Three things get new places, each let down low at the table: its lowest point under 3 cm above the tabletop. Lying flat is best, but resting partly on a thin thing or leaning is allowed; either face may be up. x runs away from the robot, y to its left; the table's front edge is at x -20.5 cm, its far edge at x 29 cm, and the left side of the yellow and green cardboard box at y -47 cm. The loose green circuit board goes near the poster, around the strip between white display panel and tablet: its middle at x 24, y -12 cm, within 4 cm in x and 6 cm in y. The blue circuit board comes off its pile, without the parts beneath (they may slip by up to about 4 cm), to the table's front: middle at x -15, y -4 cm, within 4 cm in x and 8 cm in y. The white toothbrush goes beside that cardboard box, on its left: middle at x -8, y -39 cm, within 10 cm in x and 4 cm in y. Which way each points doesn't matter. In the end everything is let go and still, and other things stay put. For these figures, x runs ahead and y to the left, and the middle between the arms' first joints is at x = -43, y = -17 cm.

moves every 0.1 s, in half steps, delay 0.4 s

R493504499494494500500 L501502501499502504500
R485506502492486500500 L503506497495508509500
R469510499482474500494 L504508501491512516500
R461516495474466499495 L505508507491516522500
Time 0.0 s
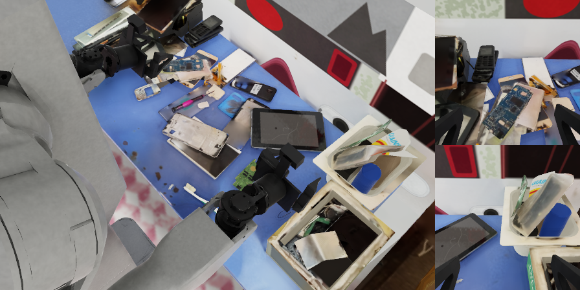C559 R546691356570533563567500426089e425685252 L464695447568536564568501427089e350685336

R456518493470460497492 L509508508490518526493
R454520494469458499495 L509508508489520528493
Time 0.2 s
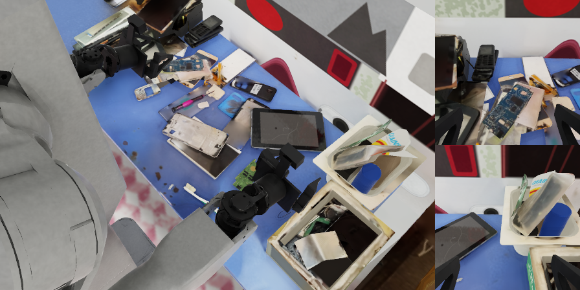C559 R546691355569535564568499427089e426685251 L464696447568538563568501426089e350685336

R450520493467456498492 L510508509489522528493
R449520492466454499500e604460413 L509508511487522529500
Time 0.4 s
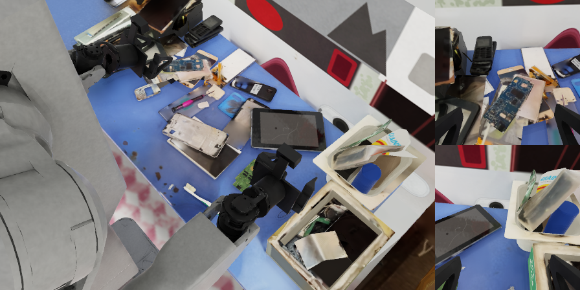C559 R543693355563539567575494434085e429684245 L463698448567545559565503424089e349686341

R448520489464454498493e616456418 L499518510485520532495
R464514492474468499500e585468444 L506504508492514517500
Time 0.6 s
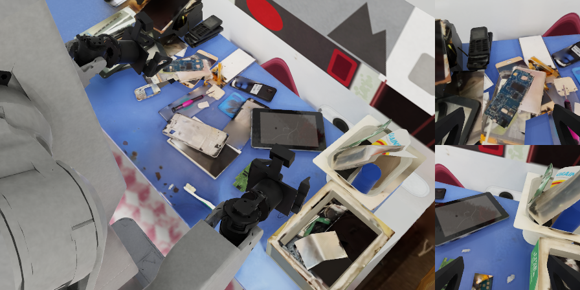C559 R539695354554546570582488444080e436681237 L464700449566554553560505420084e348687348

R461514492474464499500e593464449 L500514506491518525500e389392768
R457516494472460499495 L493526507485524538500e401352819
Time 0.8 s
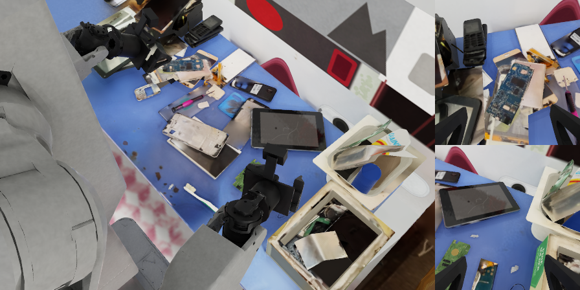C559 R535696354545552572589483457075e444679229 L464701450563563545553507416080e347687358

R457516494467458498495 L492532515481530548500e423316857
R458514492466456496492e634450470 L487534523479534556492e448280885
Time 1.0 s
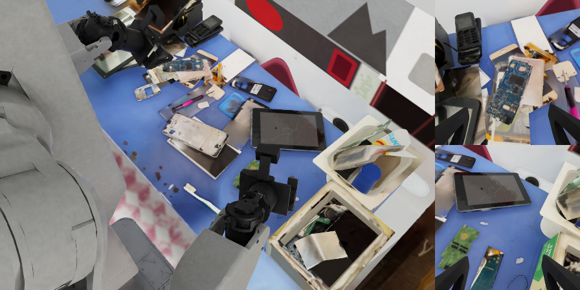C559 R531698352537559571593479469070e452675223 L466700451562567541550506413077e345687368

R457516491466452496495e641444481 L478542528475536567492e475244901
R456518490464450498493e645442490 L464550537473540575493e502210909
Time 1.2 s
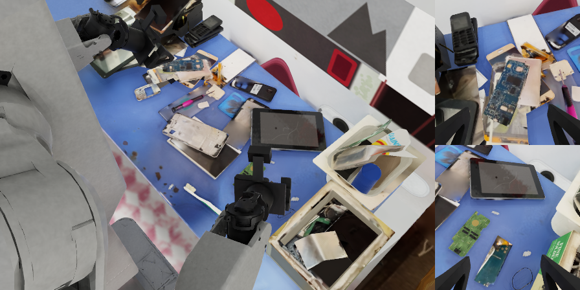C559 R527700351528566570596478482068e460672218 L467701450562569538547506412076e340684377

R455518487463450496500e646442504 L449554551472540585500e530176910
R458516487461450495492e644444519 L432558568473540591495e555150898
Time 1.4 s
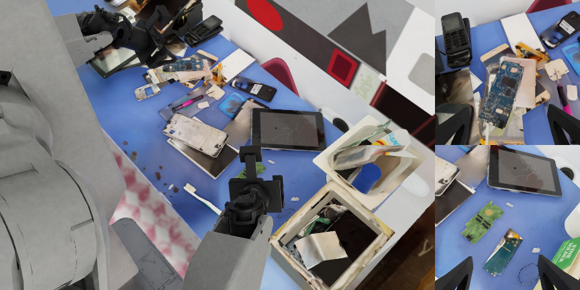C559 R523702351520572566597477496062e470668215 L469701449563570534543505410074e337680388

R464514486461450495495e635450532 L414562584473538599500e577126885
R464514489461450495493e624460547 L395570597473534602500e587120862
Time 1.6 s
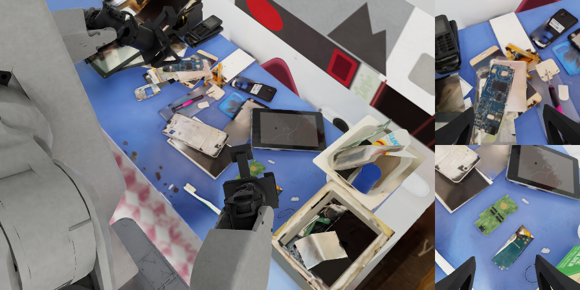C559 R518704350511579561597477511057e480664213 L473701447563573527537503407067e337677399

R458518487460446497495e617468559 L377578610475530606500e595112844
R455520484457444497493e609476567 L360592627478524603500e587124817
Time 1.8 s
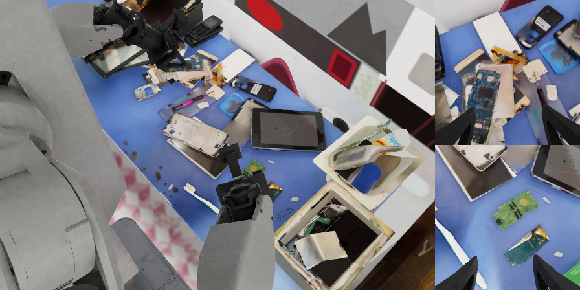C559 R513706349503585553594480528053e491660214 L478701444562575521529502404064e339672410

R455520481454442497500e604486579 L345606643482516602500e578138792
R462520482456446495495e590494580 L333610660486510597500e566150768
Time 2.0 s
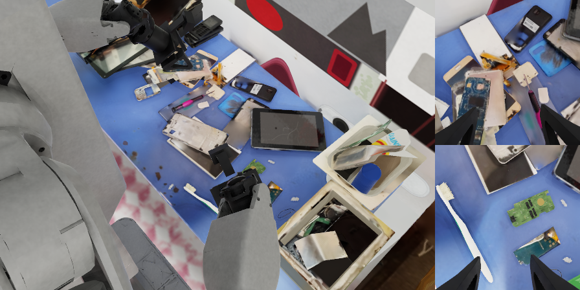C559 R509707348497589545590482541047e500657216 L482701441562577515523501403061e342669419

R469520486459448495500e575500581 L324612670488504594500e555164745
R478526488467460495500e550508564 L317610678491498591500e547180721
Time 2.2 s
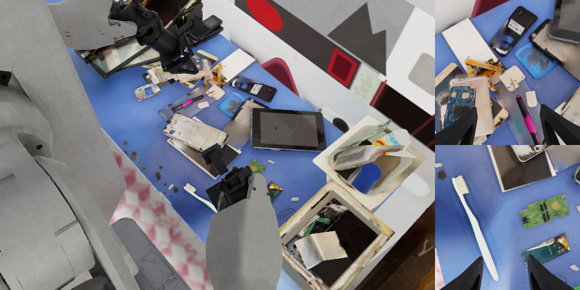C559 R506709347493592538585486551043e506655219 L487701436561579509516499401061e345666425

R487532494477472496500e525516547 L314608685494494585500e538198700
R496522502490484496500e512514529 L311602691496490582500e527214680
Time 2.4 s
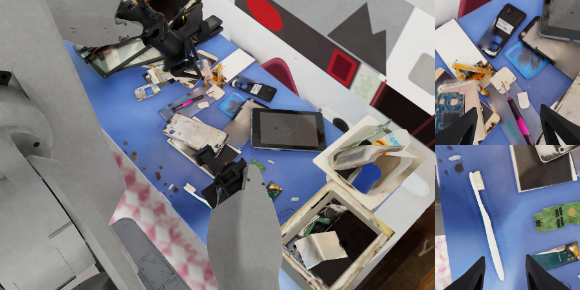C559 R503710346489595530579490561039e511655222 L489703434558581505511498401061e349662431

R498506511 L311594693499486577500e518232660
R493498505 L316586695500482572500e508250641
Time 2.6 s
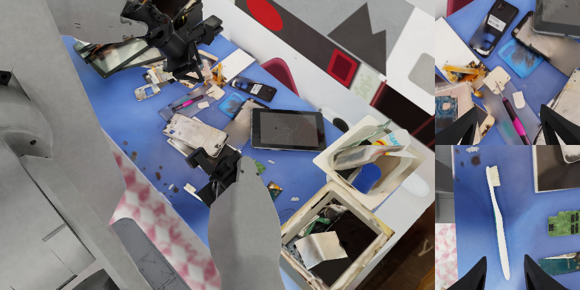C559 R500712345487597520572496569036e515655226 L490704432556583501506497400061e352658437

R493500502 L320578693500480567500e501270625
R493500502 L325568690502478561500e495288608
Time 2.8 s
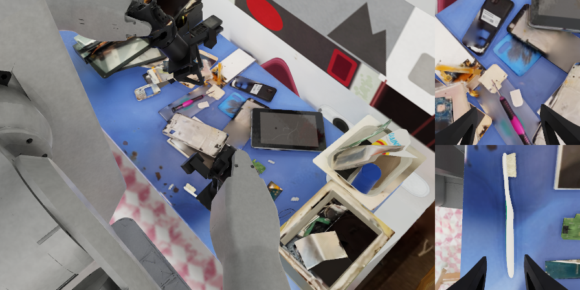C559 R500715343488599511566500575036e517655229 L490706431552585498503496400061e354654442

R493500502 L336558681502478555500e490310593
R494500500 L348548670503478548500e486330576
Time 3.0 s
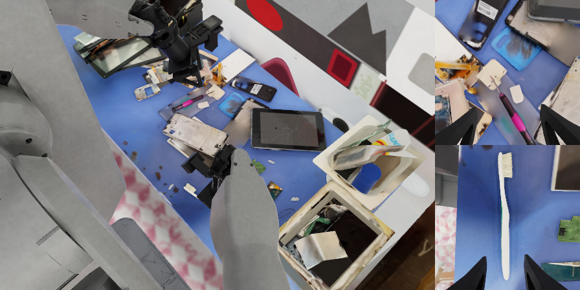C559 R501716344489599512565499576036e517656230 L489708431548588497501496400061e356649446

L362538655502478542500e484352563
L379528639503478535500e482374551
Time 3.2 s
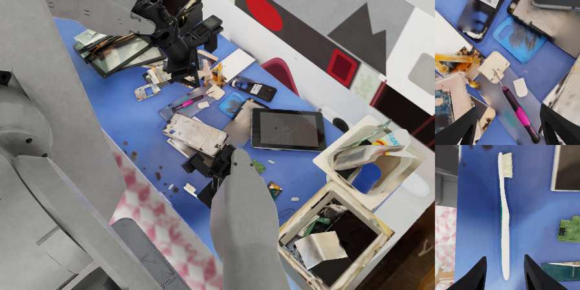C559 R500716344489599512565499576036e517656230 L487711433544590496500496400061e357644450

L398520621503480530500e481394539
L416512600503484521500e483416528
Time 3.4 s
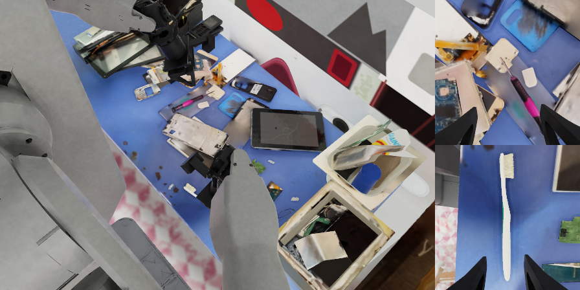C559 R500716344488599511565499576036e517656230 L483713437538592496501496400061e358638454

L439504577502488515500e486438519
L461498553503492508500e489460512
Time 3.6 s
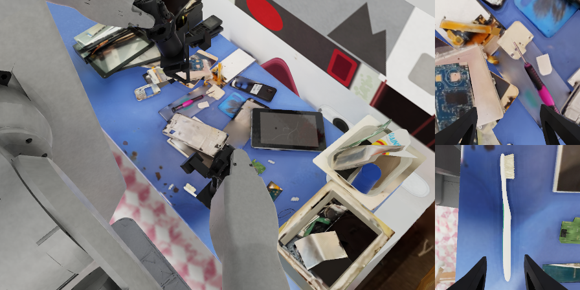C559 R500716344488599511565499576036e517656230 L479715441533594497502496400061e358633457

L486492528
L497498503
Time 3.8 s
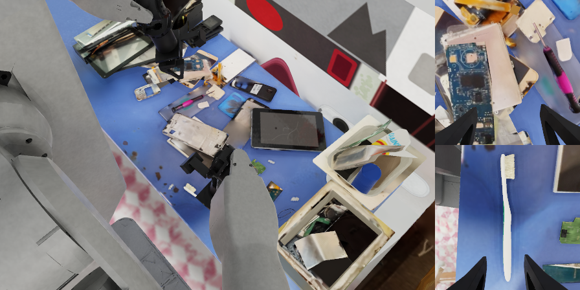C559 R500716344488599511565499576036e517656230 L473717447527596498506497400061e357627459

L495506490
L492508491
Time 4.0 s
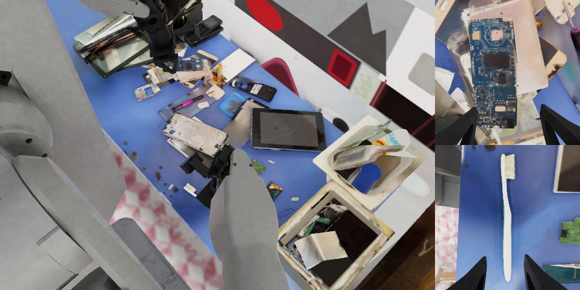C559 R500716344488599511565499576036e517656230 L468718454523597500509498400061e356623461

L493504493
L496502496
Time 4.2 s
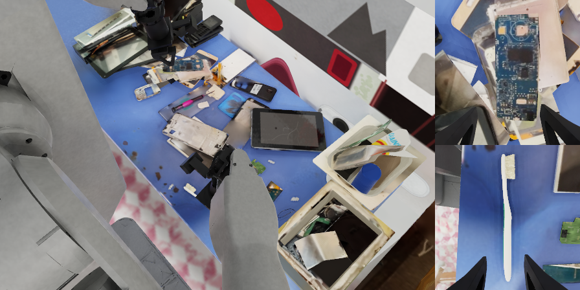C559 R500716344488599511565499576036e517656230 L467716458523597502511500401061e355621461

L498502496
hold
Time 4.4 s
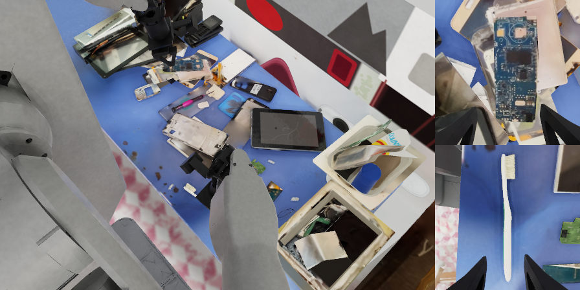C559 R500716344488599511565499576036e517656230 L467717457523597502511500401061e356621461

hold
hold
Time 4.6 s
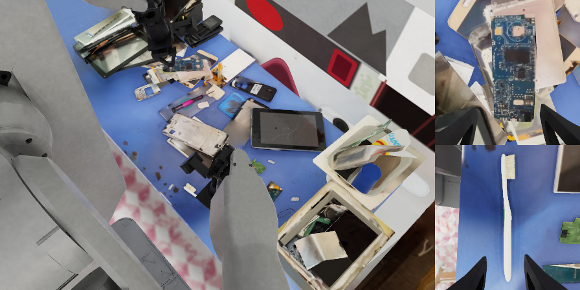C559 R500716344488599511565499576036e517656230 L467717457523597502511499401061e355621461

hold
R497520503494500495500 L496510496
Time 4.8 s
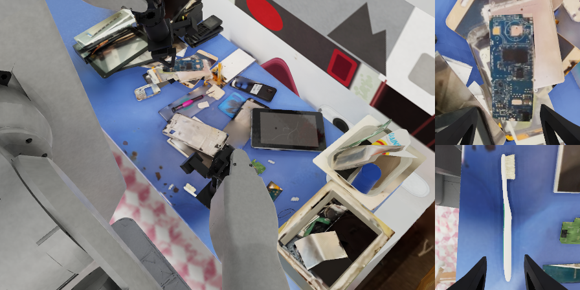C559 R500716344488599511565499576036e517656230 L467717456523597502511499401061e355621461

R495540506488500489500 L493518493
R496556513489500488500 L490524491
R500558518491502489500e471546536 L491522492
R503548511494502492500e463542521 L497516497
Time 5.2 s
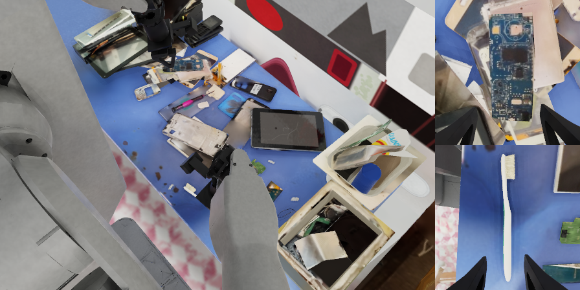C559 R499716344488599511565499576036e517657231 L467717456523597501511499401061e355621461

R493538507 L501514501
R487528496 L502514504
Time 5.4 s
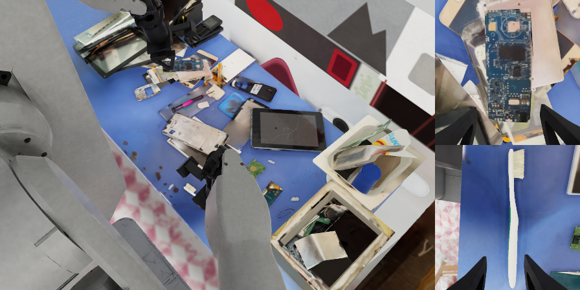C559 R498721343491599506564501577036e517659234 L466719455523597501511498401061e355621461

R497522495 L502512504
R501514499e474516496 L501508501
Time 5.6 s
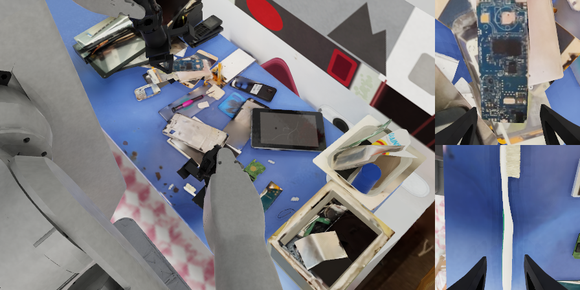C559 R500726345497600503564500577036e515662237 L465721454522597500511498401061e355622460

R500506497e477514496 L500504503
R494506497
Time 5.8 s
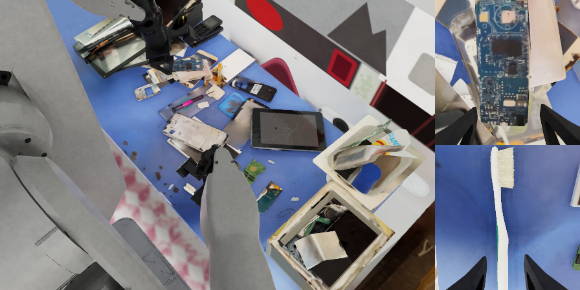C559 R498729347496600503565500576036e513665238 L465722454523597501511498401061e355622460

R490506496
R497502497
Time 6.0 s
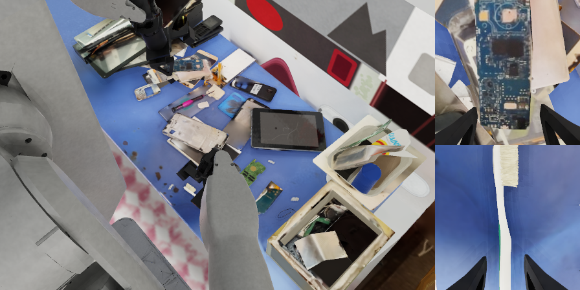C559 R499731346497600502565500576036e511666238 L465723454522597501511498401061e356623460

hold
hold
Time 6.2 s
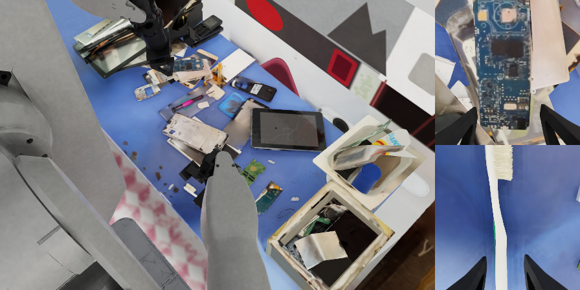C559 R500731346497600503565499576036e510667237 L465723454523597501511498401061e356623460

hold
hold
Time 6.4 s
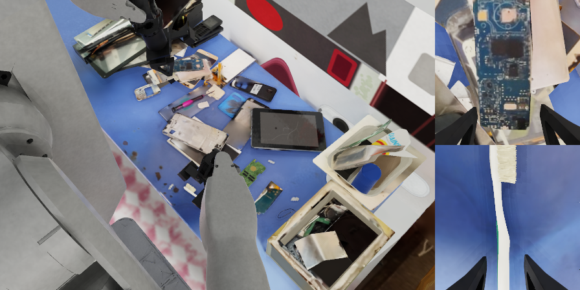C559 R499731346497600503565500576036e509667237 L465723454523597501511498401061e356623460

hold
R500500500500500500464 L500500500500498500460
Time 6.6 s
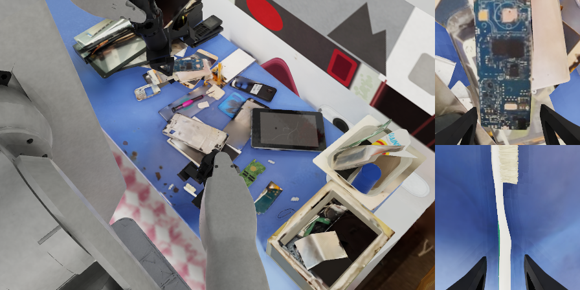C559 R499731346497600503565500576036e509667237 L465723454523597501511498401061e356623460

R501500501500500500464 L500500500500498500460
R500500500500500500479 L501498499500500500460
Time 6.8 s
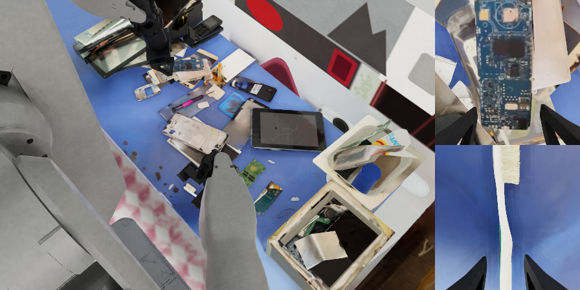C559 R499731346497600503565500576036e509667237 L465724454523597501511498401061e356623460

R500500500500500500490 L501500499499500501460
R500500500500500500490 L500498500499500501460
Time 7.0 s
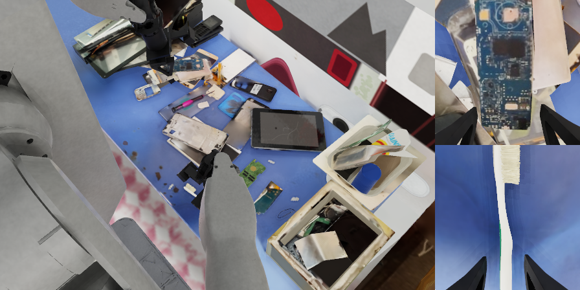C559 R499731346497600503565500576029e509667237 L465724454523597501511498401055e356623460

R501500501500500500490
R500486500 L501482501
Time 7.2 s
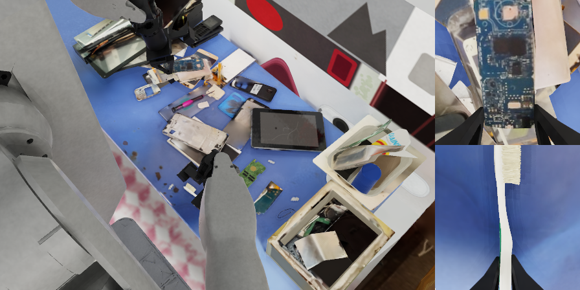C559 R499731346497600503565500576011e509667237 L465724454523597501511498401048e356623460

R500470500 L500468500
R501460501 L500460500
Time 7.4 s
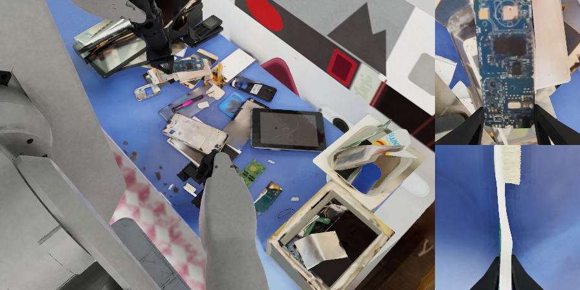C559 R499731346497600503565500576011e509667237 L465724454523597501511498401048e356623460

R507456504e500500500 L503456503
R511474502e496502499 L503470505
R506492503 L501486501
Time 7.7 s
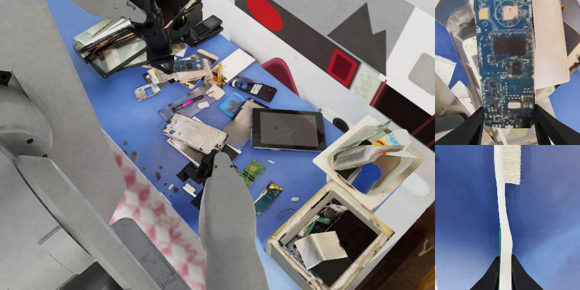C559 R498730345496600502565501576011e509667237 L465723454522598500511498401048e356623460

R490504494
R496502496
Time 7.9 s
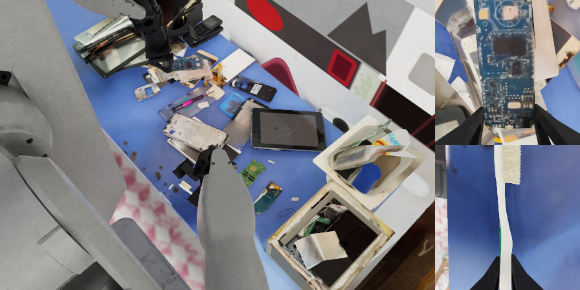C559 R497726346495600502564502576011e510667237 L465720453522598500511497401048e355622461

hold
hold
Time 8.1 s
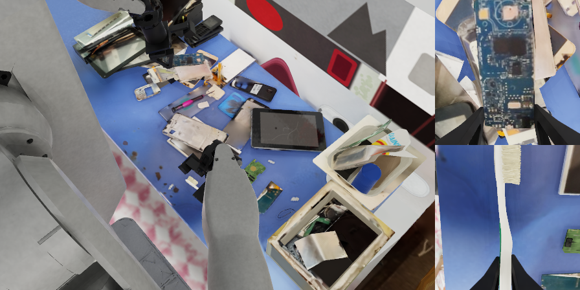C559 R500723346498600503565499576011e510666237 L466717454522597500511498401048e354621461

hold
hold
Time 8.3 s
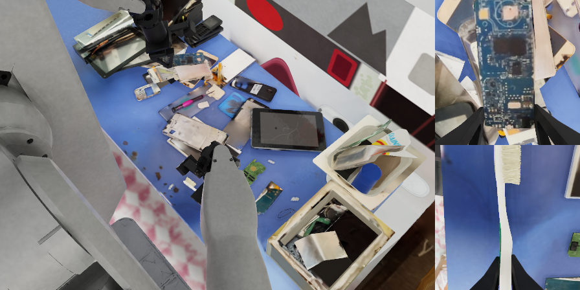C559 R499724346497600503565500576011e510667237 L466717454522597500511498401048e354621461

hold
R505500497500494500490 L491502486501508499490
R509500492500488500490 L481502473501518499490
R521500489500482500490 L467504449501532496490
R529500483499476499490 L461504436501540496490
R539500481500470497490 L455502427501544496490
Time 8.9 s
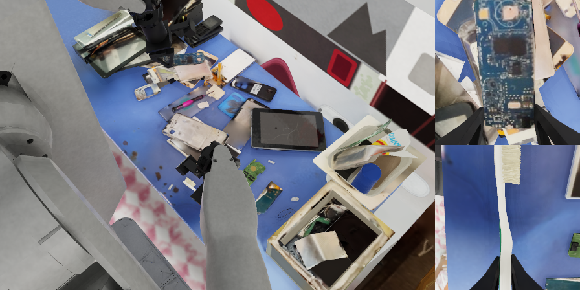C559 R499724346496600503564500577011e510666237 L466716454522597500510498401048e354620461

R544498480501466499490 L458500427503546494490e460498485
R544498478500466497490 L458498427504548493490e459504482
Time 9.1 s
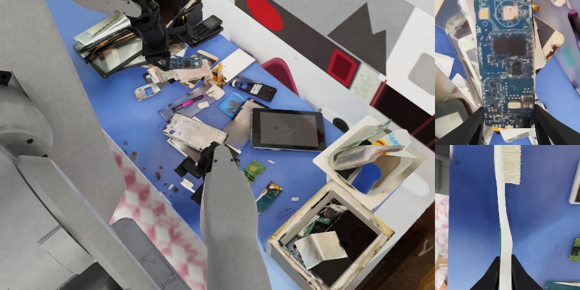C559 R498724345495600502560501580011e510666236 L463717450523597499502499400048e352620460

R545498476500466497490 L449506419503550494490
R546498479500466497490 L435518405499550499490
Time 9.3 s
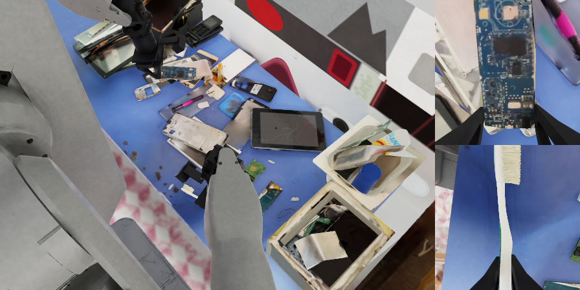C559 R501724343494600502552502586011e512664235 L458718443523597496486499401048e349618460

R544500478500466497490 L444512413499548499490
R537502482500470497490 L459500426503548494490e466512481
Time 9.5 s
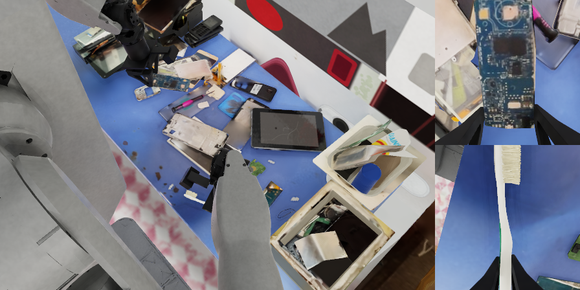C559 R504724342494600501540501591011e515661233 L456717437525597494471502404048e346617459

R532502483499472499490 L466494433504546493490e466516478
R523516489500482500490e517480496 L461524436503542494490e470528476
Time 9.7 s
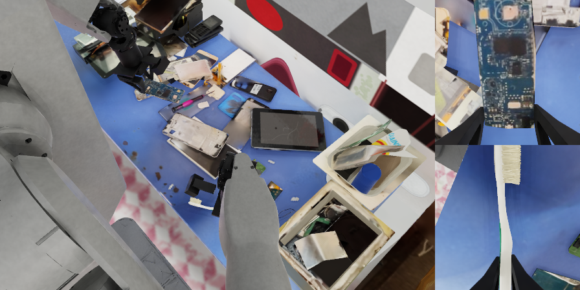C559 R508724340494600501528501596011e517658232 L450718428524597491453503412048e343617458

R518526495501492499490e508490500 L442554424497538503490e477536477
R512528495 L456568444496522504490
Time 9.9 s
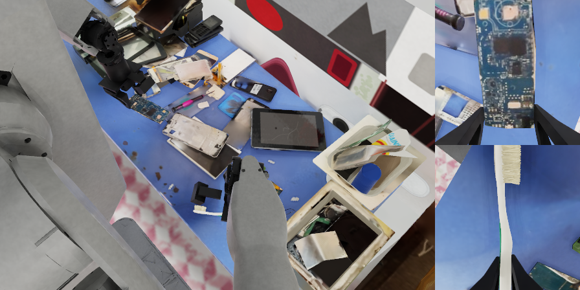C559 R512724338495600500517501599011e519655231 L444720420522597486440502420048e341617457

R506522500 L479566473499510501490
R501518501 L501544493e501536487
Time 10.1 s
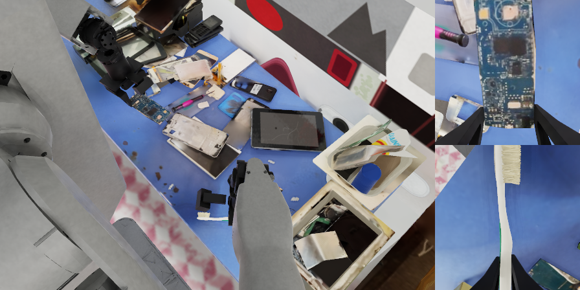C559 R514725336495600499507501600011e521653230 L445718418525596488432509428048e339618456

R500518500 L506526500e495530485
R497510503 L498518496
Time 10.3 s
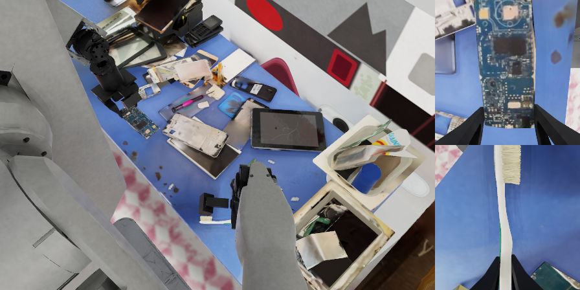C559 R515728336495600499506501600011e522652230 L439723412522596484424507435048e337620454

R496506502 L482520484495500503490
L485512490
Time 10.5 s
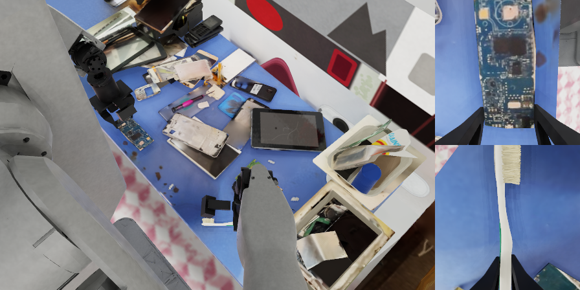C559 R516729335495600499506501600011e521652230 L437729409521596483423505437048e337623453

hold
hold
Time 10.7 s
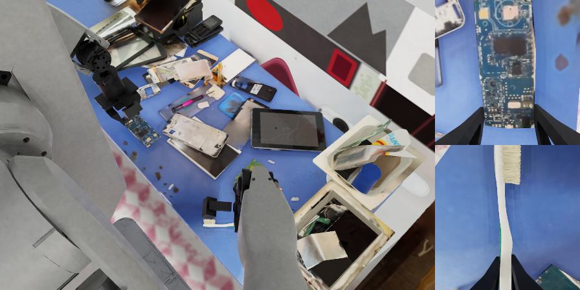C559 R517731335496600499506501600011e521652230 L441729411524596485423509437048e338625452

hold
hold
